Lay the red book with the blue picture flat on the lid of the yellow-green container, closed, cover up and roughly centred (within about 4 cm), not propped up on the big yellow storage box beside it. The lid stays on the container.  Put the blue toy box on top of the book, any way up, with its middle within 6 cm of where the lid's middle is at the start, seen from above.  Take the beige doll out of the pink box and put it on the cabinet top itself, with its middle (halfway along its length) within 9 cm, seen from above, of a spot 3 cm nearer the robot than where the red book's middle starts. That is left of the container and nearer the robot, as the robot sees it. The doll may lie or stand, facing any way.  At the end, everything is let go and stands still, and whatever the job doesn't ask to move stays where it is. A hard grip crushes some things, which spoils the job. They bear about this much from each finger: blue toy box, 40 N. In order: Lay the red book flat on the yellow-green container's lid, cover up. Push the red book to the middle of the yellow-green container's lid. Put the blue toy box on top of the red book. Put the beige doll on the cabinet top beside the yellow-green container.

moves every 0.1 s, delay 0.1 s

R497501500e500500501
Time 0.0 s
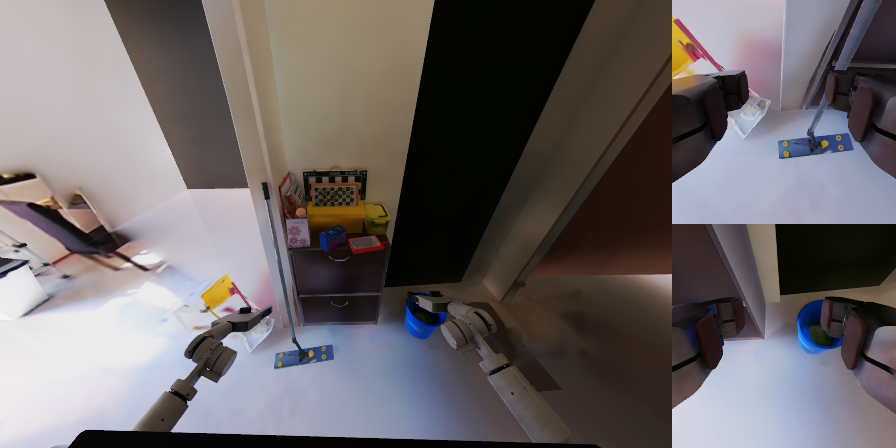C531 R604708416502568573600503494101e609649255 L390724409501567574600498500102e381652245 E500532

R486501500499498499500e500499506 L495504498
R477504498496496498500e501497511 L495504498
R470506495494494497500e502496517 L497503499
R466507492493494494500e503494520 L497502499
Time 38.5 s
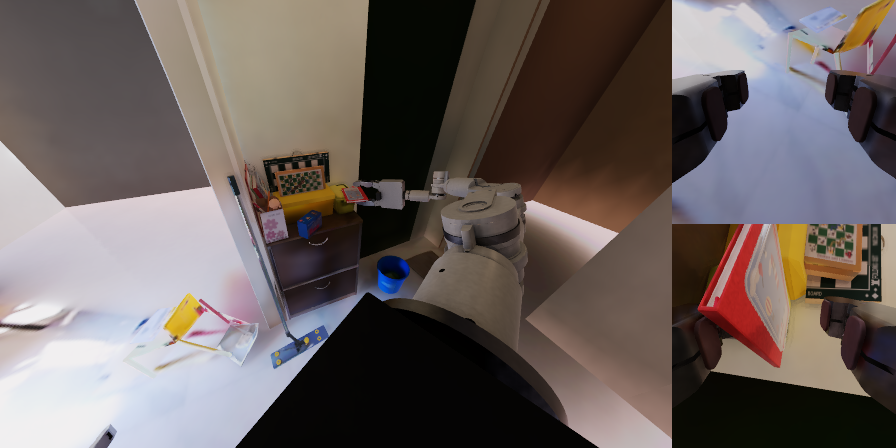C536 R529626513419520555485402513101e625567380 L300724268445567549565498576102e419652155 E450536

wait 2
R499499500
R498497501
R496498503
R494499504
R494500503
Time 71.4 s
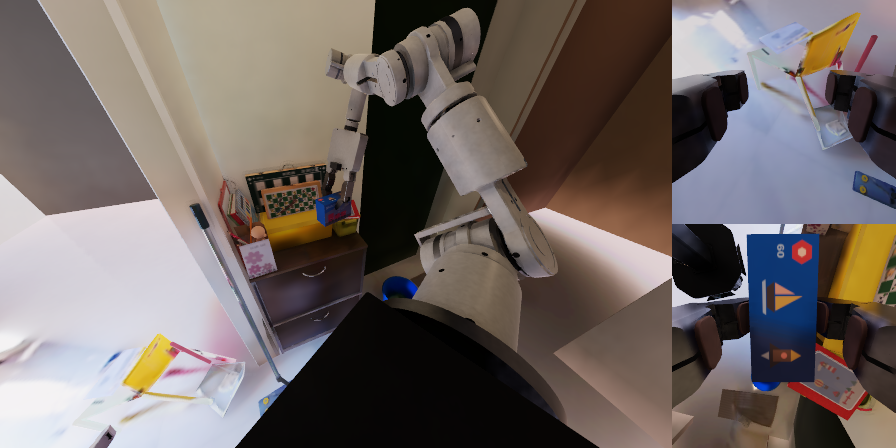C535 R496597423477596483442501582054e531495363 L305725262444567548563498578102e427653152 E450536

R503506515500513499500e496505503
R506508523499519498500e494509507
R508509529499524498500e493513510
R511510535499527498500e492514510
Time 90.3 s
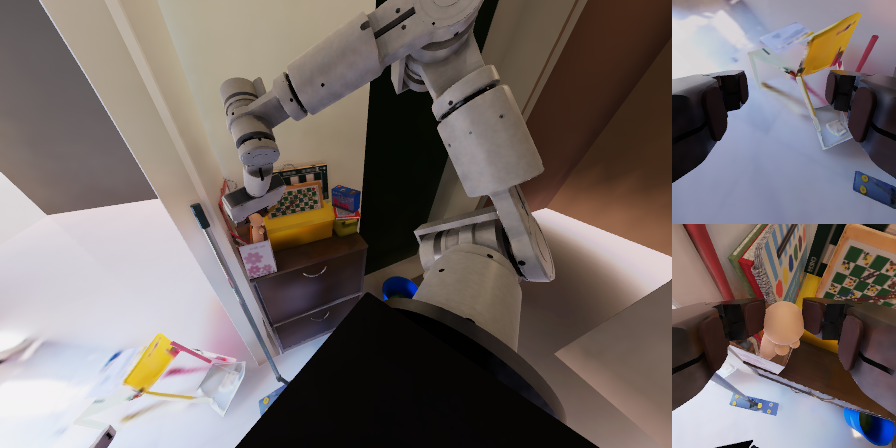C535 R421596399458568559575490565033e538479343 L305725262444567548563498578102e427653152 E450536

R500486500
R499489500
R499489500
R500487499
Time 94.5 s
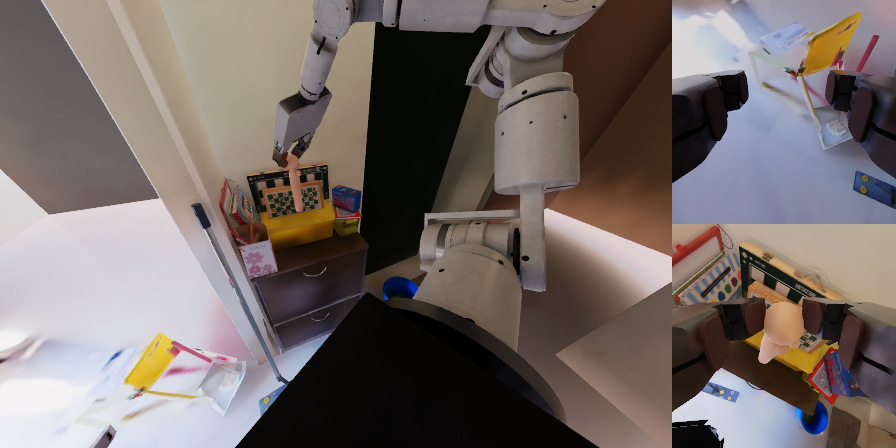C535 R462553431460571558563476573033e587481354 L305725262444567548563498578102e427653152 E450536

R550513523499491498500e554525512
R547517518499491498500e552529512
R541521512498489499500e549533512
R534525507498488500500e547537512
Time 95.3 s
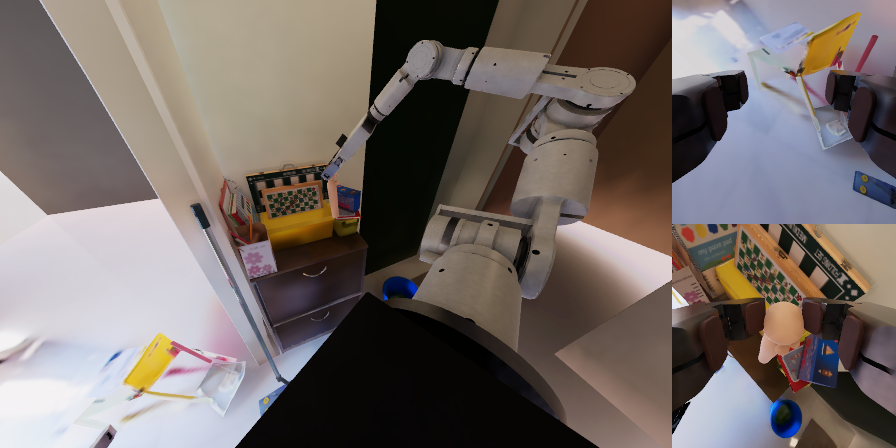C535 R492572437444573538531475592033e626509363 L305725263444567548563498578102e427653152 E450536

R503523485500487504500e525541507
R499520484500488504500e520538507
R496516485500489504500e515534507
R495513486500490504500e511529505
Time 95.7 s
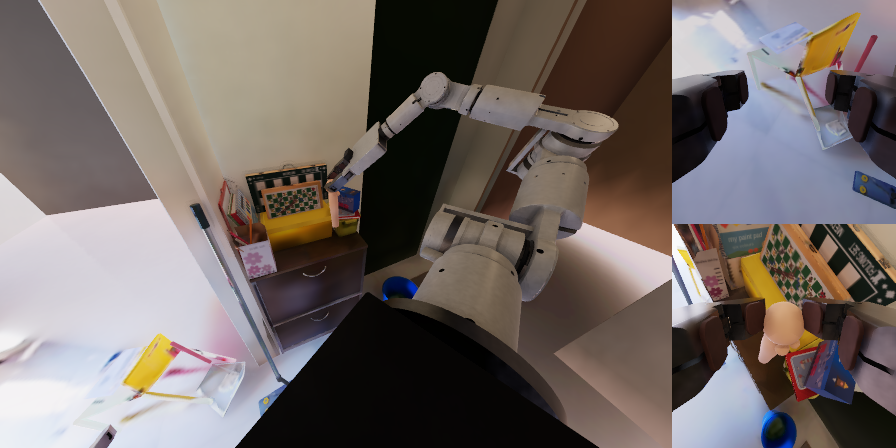C535 R492580432435571529516476596033e634523366 L305725262444567548563498578102e427653152 E450536

R495511487501492503500e509524504
R496507490501495502500e506518503
R497503494500497502500e503510501
R499501498e501504500
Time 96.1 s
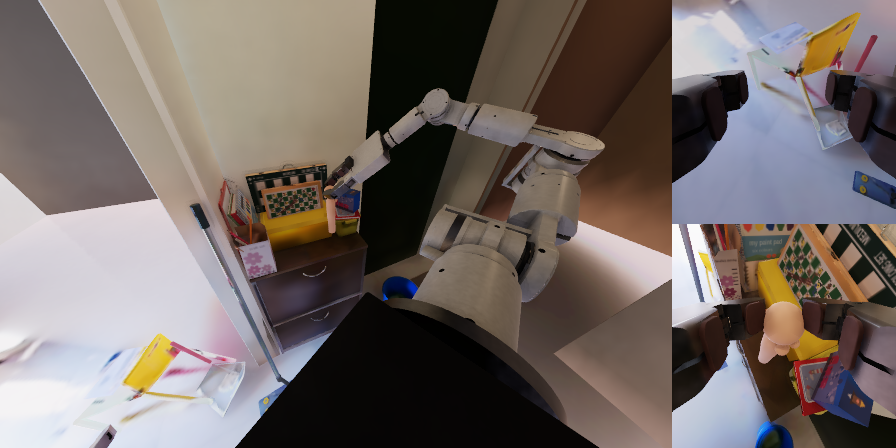C535 R490584427430568522507475597033e638532367 L305725262444567548563498578102e427653152 E450536

hold
hold
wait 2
R504506502e502508501
R513522506e508534505
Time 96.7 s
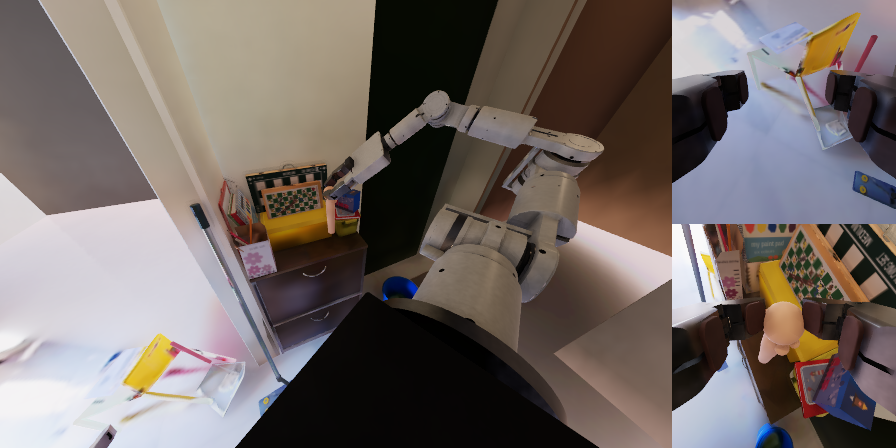C535 R490584427429567522506475597033e638536368 L305725262444567548563498578102e427653152 E450536

R519540509e509563510
R514550508e504582513
R503551505e494583513
R493543503e486572511
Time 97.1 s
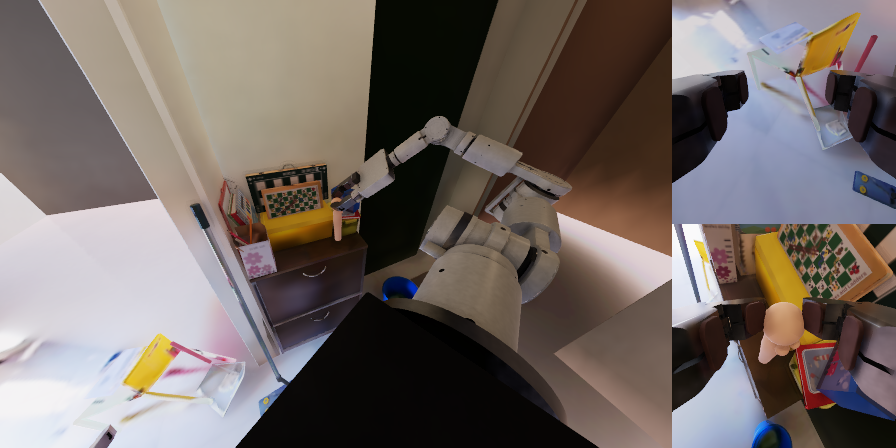C535 R497602431430568522506475596033e640559371 L305725262444567548563498578102e427653152 E450536

R490524500e487546507
R495509499e495519502
hold
hold
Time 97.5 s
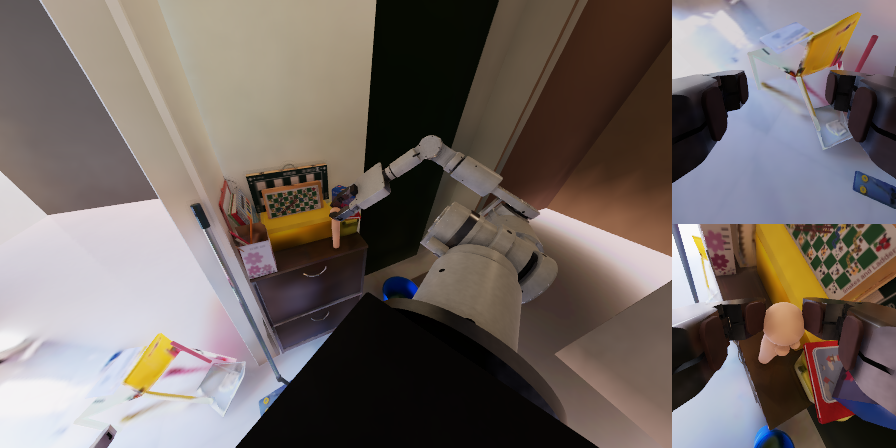C535 R495612431429567522506475597033e637577374 L305725262444567548563498578102e427653152 E450536

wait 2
R500501500
R500502500
R499502500
R500503500
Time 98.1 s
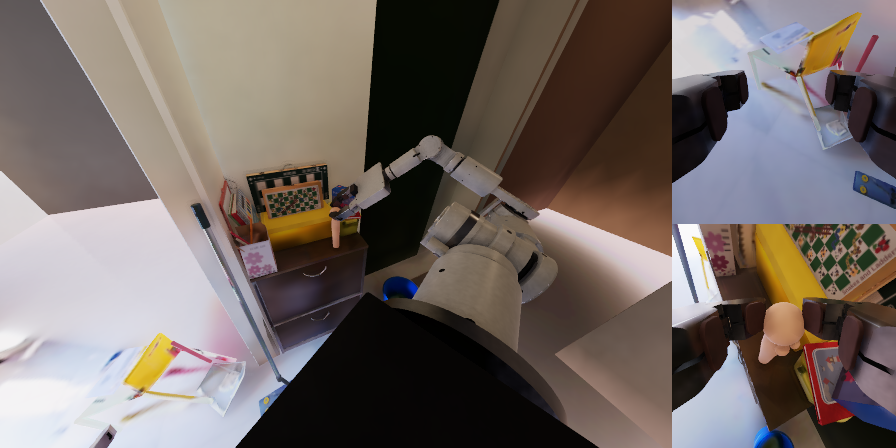C535 R495612431429567522506475597033e637577374 L305725262444567548563498578102e427653152 E450536

R500503500
R500502500
R500503500
R500503500
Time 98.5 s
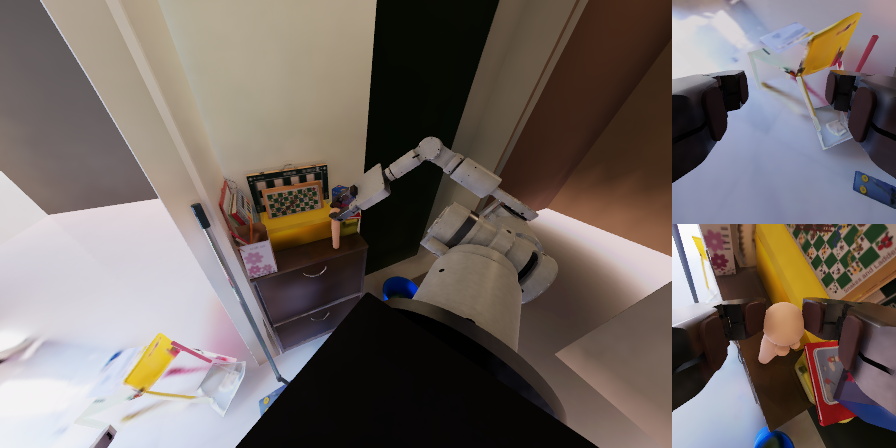C535 R495613431429567522506475597033e637578374 L305725262444567548563498578102e427653152 E450536

R500502500
R500501500
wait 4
R500502500
R500502500
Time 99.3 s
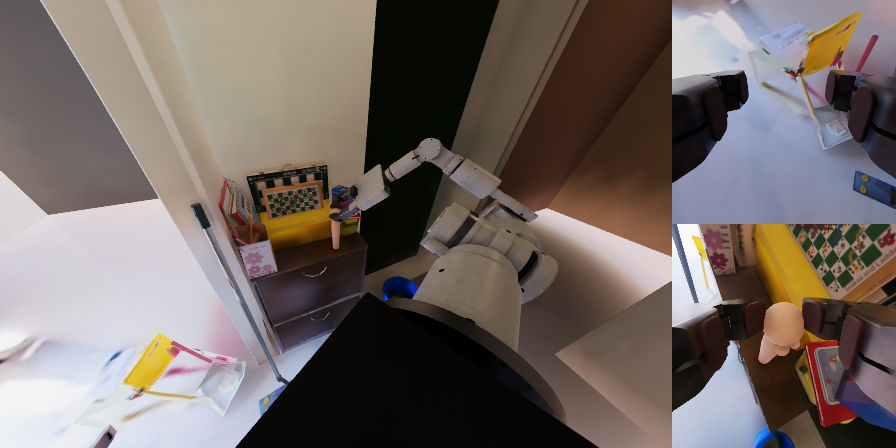C535 R495614431429567522506475597033e636579374 L305725262444567548563498578102e427653152 E450536

R500502500500500500505
R500501500500500500505
R500501499500500500508
R501500499500500500511
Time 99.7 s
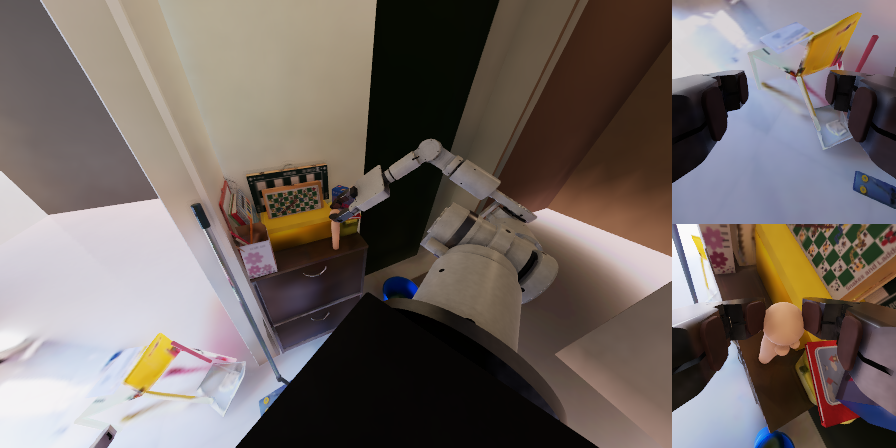C535 R495614431429567522506475597041e636580374 L305725262444567548563498578102e427653152 E450536

R502500499500500500507
R502500500500500500512
hold
R502501500500500500509
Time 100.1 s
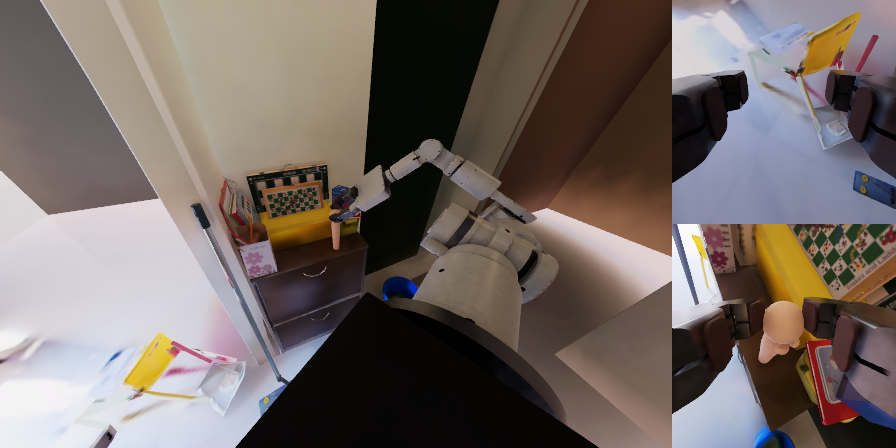C535 R495614431429567522506475597048e636580373 L305725262444567548563498578102e427653152 E450536

R502500499500500500509
R501500499500500500513
R500500500500500500514
hold
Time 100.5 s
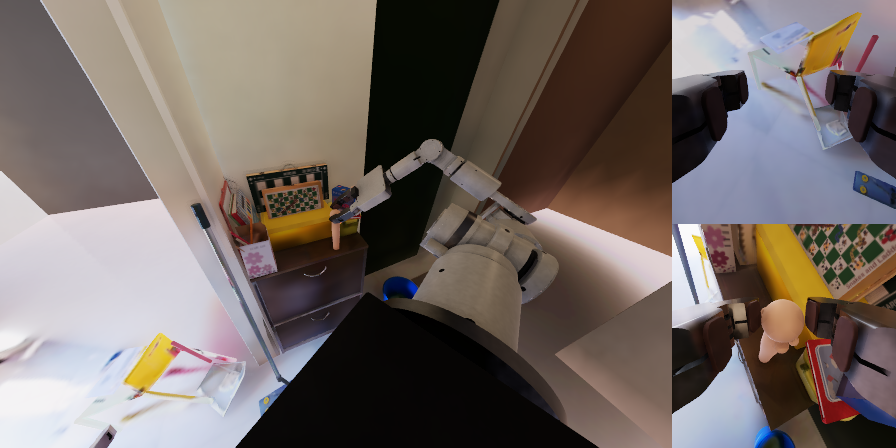C535 R496614431429567522506475597064e637581373 L305725262444567548563498578102e427653152 E450536

hold
hold
hold
hold
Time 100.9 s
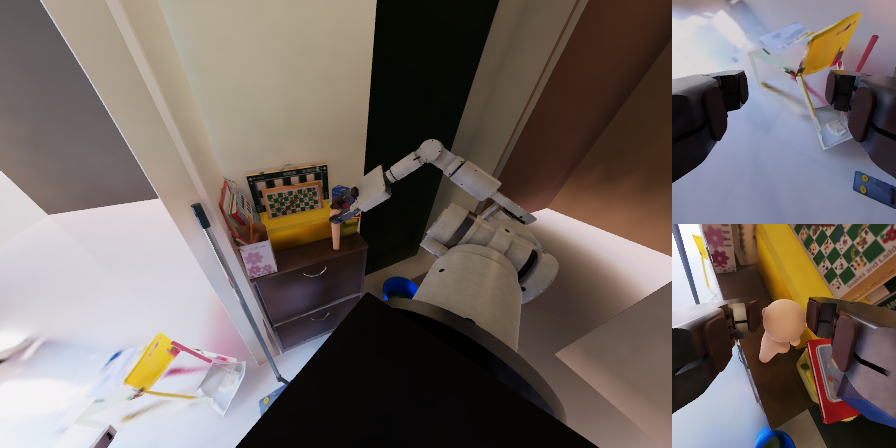C535 R496614431429567522506475597065e636581373 L305725262444567548563498578102e427653152 E450536

R500500500500500500517
R500500500500500500517
R500500500500500500505
hold
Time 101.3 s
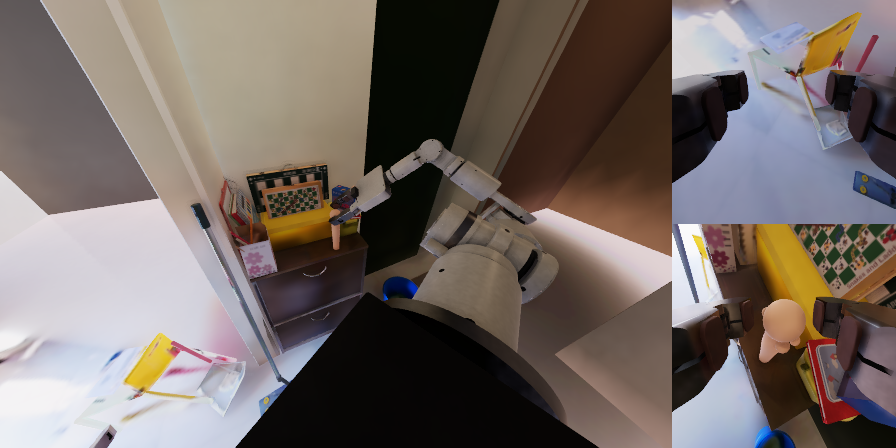C535 R496614431429567522506475597081e637581373 L305725262444567548563498578102e427653152 E450536

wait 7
R504496499
R508491498
R509490498
R509490498
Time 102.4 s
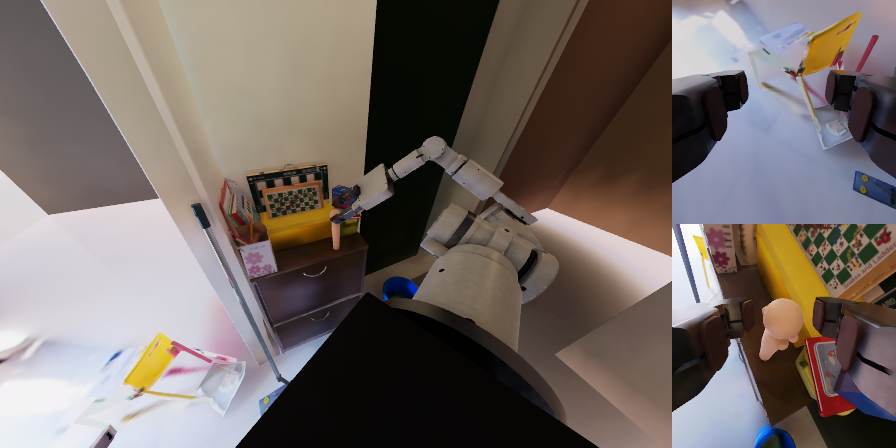C535 R499611431429567522507475597081e637581373 L305725262444567548563498578102e427653152 E450536

R509489497
R509489497
R506492499
R506492499
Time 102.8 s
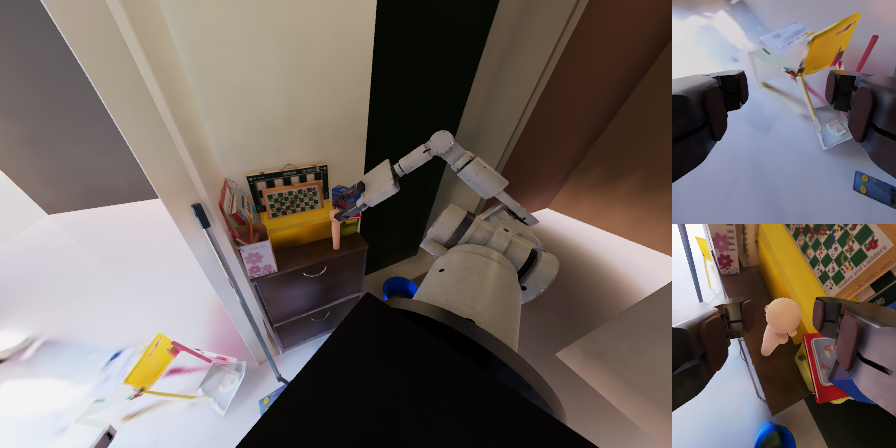C535 R502608429429567522506475597081e638581372 L305725262444567548563498578102e427653152 E450536

R509491498
R509490498
R508489498
R508489498
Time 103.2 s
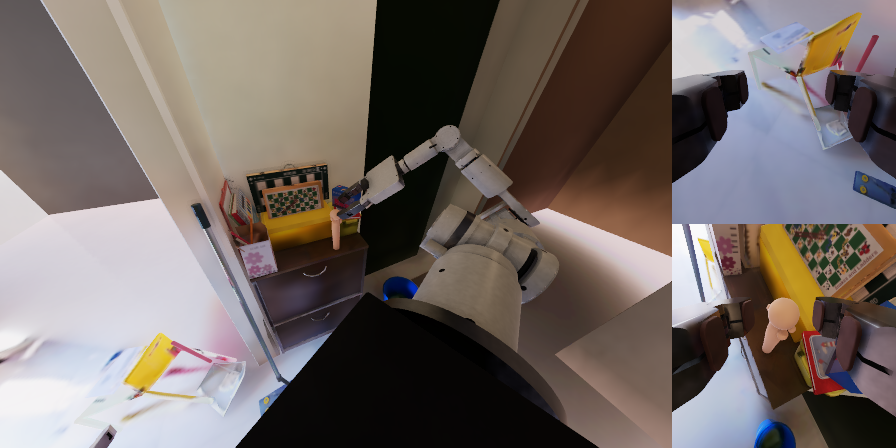C535 R505604428429567522506475597081e638581372 L305725262444567548563498578102e427653152 E450536

R509490498
R507492498
R507492499
R508490498
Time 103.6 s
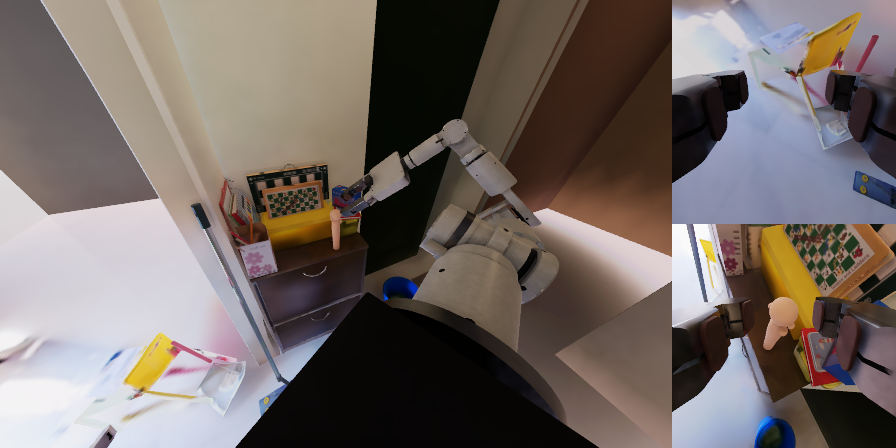C535 R509600427429567522506475597081e639580371 L305725262444567548563498578102e427653152 E450536

R509489498
R509489498
R509490498
R509490498
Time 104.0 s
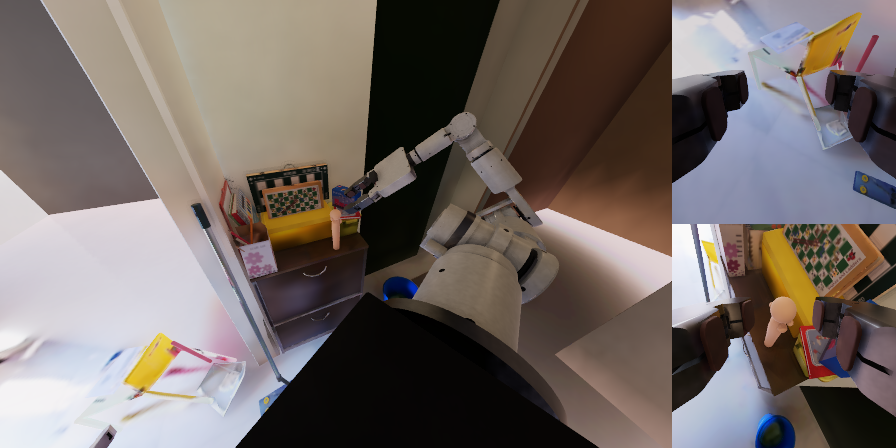C535 R513595426429567522506476597081e639579371 L305725262444567548563498578102e427653152 E450536

R506492499
R502496500
hold
hold
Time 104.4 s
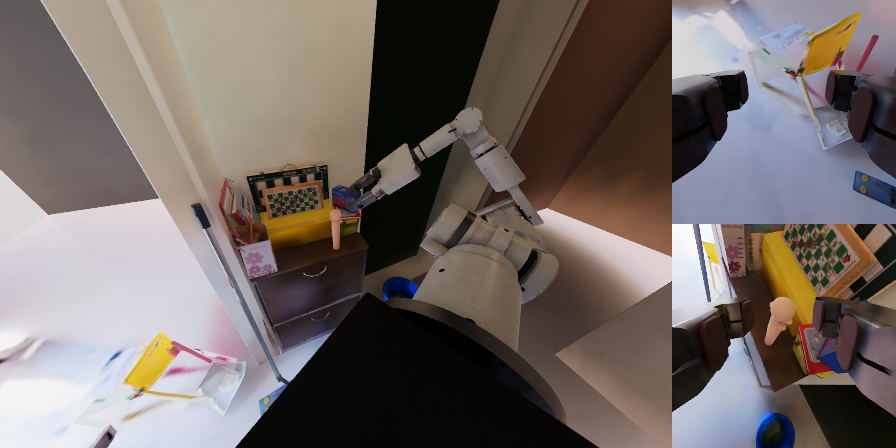C535 R514593425429567522506476597081e640578371 L305725262444567548563498578102e427653152 E450536

hold
hold
hold
hold
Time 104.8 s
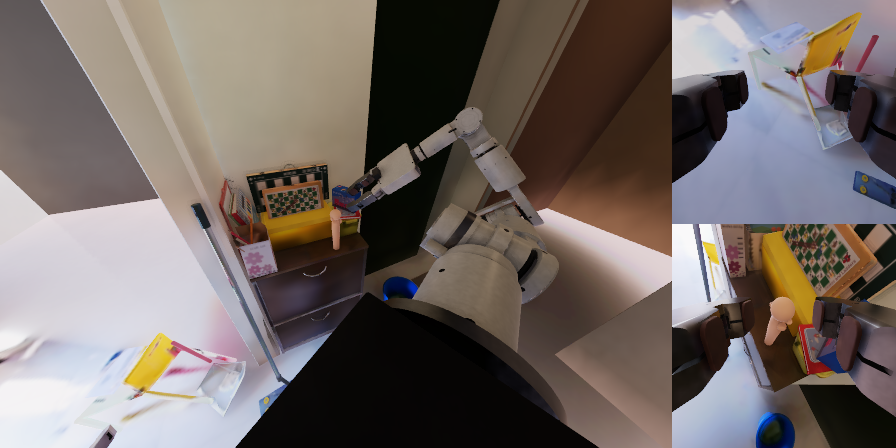C535 R514593425429567522506476597081e640578371 L305725262444567548563498578102e427653152 E450536

hold
hold
hold
hold
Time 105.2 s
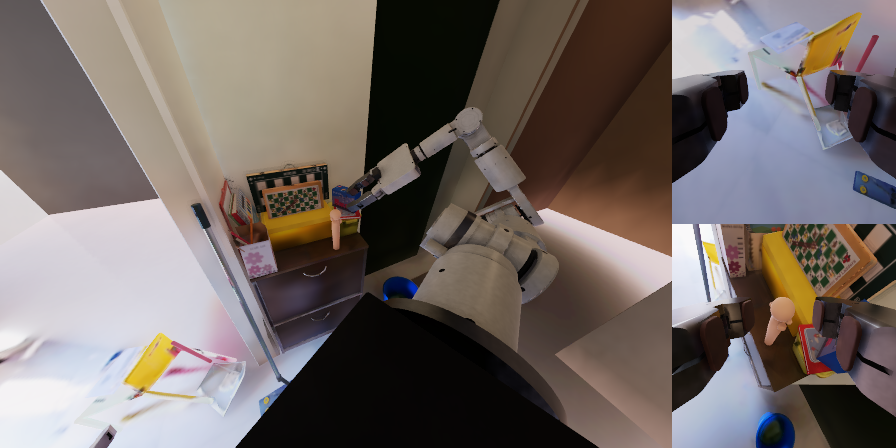C535 R514593425429567522506476597081e640578371 L305725262444567548563498578102e427653152 E450536

hold
hold
hold
hold
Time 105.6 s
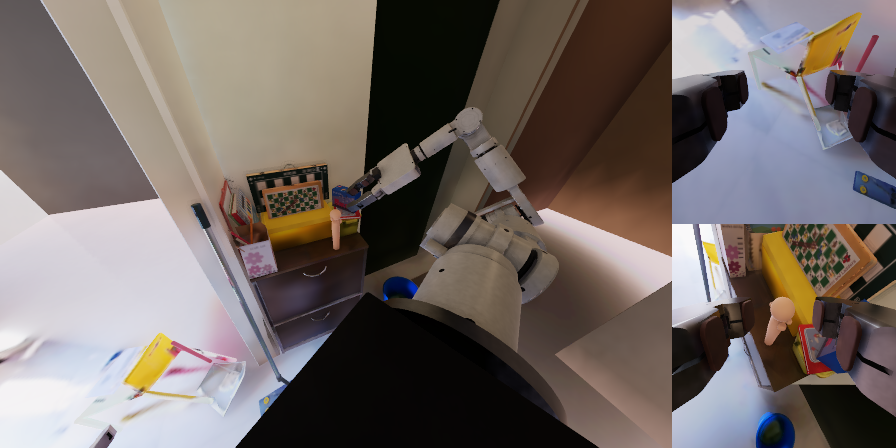C535 R514593425429567522506476597081e640578371 L305725262444567548563498578102e427653152 E450536

done
